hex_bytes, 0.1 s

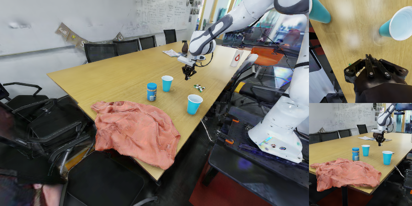R 284 436 903, -4 100 0, -64 -3 77, 9. Camera 565, 2 61 79, 100 -4 0

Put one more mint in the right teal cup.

88286A7BB7F87FD7FEFE8
